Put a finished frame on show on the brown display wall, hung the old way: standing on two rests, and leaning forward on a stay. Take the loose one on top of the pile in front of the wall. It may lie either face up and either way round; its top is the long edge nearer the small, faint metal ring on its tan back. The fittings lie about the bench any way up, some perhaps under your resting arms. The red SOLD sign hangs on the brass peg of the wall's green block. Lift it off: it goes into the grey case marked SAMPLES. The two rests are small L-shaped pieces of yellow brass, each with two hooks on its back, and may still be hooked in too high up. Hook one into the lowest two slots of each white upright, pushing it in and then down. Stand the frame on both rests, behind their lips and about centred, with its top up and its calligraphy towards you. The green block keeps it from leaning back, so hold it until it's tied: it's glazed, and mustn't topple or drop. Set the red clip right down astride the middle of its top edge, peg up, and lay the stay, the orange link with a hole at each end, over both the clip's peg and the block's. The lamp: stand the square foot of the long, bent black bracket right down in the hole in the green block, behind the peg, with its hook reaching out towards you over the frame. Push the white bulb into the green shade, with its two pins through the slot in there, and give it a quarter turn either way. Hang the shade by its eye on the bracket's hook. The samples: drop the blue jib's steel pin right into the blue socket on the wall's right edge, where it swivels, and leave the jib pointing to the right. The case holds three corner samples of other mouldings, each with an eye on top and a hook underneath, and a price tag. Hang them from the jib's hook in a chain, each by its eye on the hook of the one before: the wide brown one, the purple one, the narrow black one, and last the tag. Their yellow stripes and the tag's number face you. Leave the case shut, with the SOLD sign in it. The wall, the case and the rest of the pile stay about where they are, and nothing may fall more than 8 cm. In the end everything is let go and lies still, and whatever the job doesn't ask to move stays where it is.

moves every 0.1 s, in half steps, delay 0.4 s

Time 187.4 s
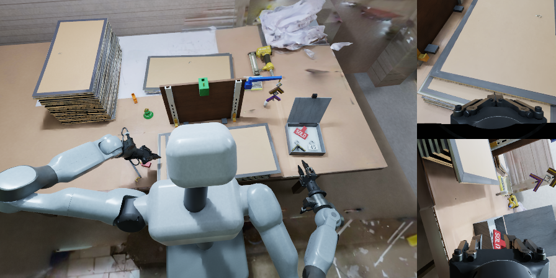C562 R613789367492530595520407532042e575730222 L437785375560577523532503405000e354674296

R486504477508498495500e510466497
R485512481502494498500
R487508485504494498500
R483504483508494495500e516476503
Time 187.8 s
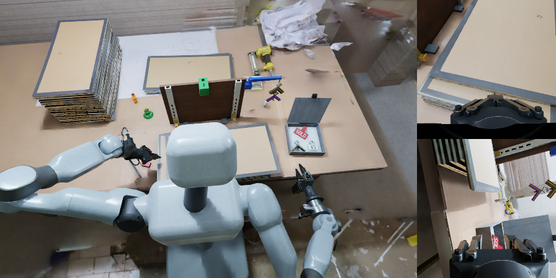C562 R610790363490525596513404526042e573728221 L437785375560577523532503405000e354674296

R482504479510496495500e522468504
R474512476506492496500
R478510478506492496500
R482506477508494495500e523480508
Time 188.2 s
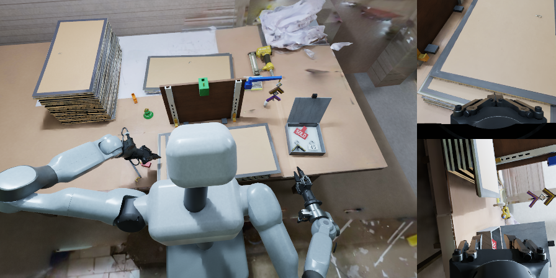C562 R607790359487521597509403522042e574724220 L437785375560577523532503405000e354674296

R482504479510492497500e535470513
R472510478506488500500
R477508482508490499500
R479504484508492499500e535484517
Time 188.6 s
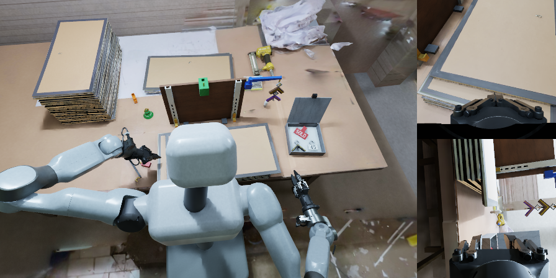C562 R602790355484515597504401516042e576721221 L437785375560577523532503405000e354674296

R481504485508492499500e546474523
R477508484504490500500
R487506491
R490504497502498500500e523488514
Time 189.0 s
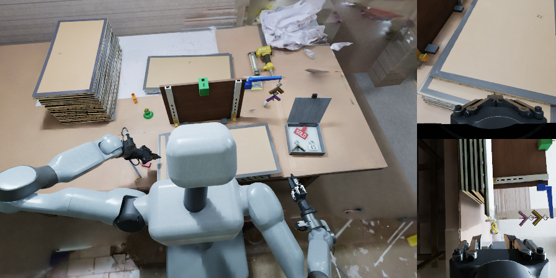C562 R598790351478509597502400509042e580719223 L437785375560577523532503405000e354674296

R484504499504496500500e529486518
R480510498
R484508497
R486504499502498500500
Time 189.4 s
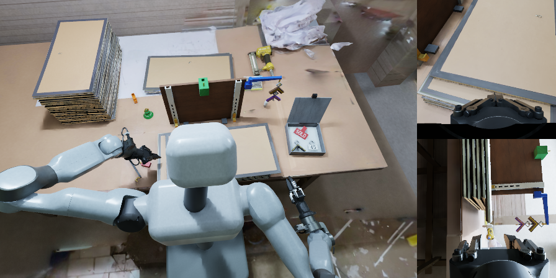C562 R595791349474505596501400506042e585716225 L437785375560577523532503405000e354674296

R486502499e515498509
R488502499502498500500e517496511
R486504499
R488502501502496502500
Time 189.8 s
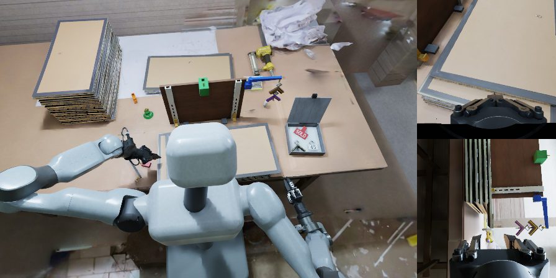C562 R592792349472504596500400505042e589715227 L437785375560577523532503405000e354674296

R488502501
R490504501
R490502499502498500500
R490502499
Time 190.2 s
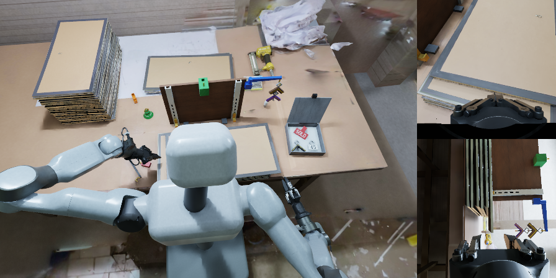C562 R590793348471503596500400503042e590715228 L437785375560577523532503405000e354674296

R490502499
R490502499502498500500
R490502501
R494502500
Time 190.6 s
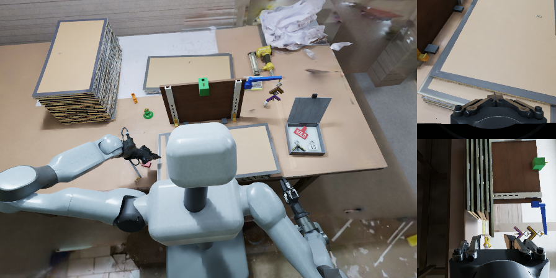C562 R587793348469502595500400502042e590716228 L437785375560577523532503405000e354674296

R496502500
hold
hold
hold
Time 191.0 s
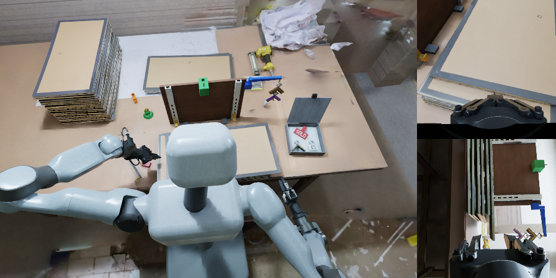C562 R586793348469501595500400501042e590717228 L437785375560577523532503405000e354674296

R497500510502498500500
R498498520
R498498526500496500500
R500496524
R500496522
R500496520502498500500
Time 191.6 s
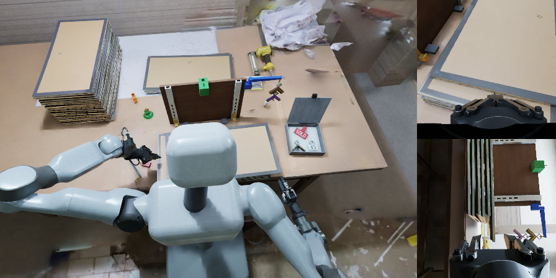C562 R585794349468501595500400501042e591718229 L437785375560577523532503405000e354674296

R499496516
R499498514
R497498514e513498511
R497498514e513498511
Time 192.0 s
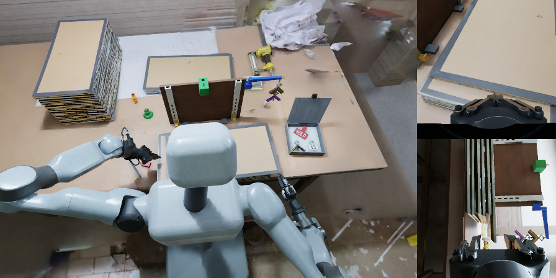C562 R585794353467501594500400501042e593719230 L437785375560577523532503405000e354674296

R493500511
R495500510
R495498510
R495498510
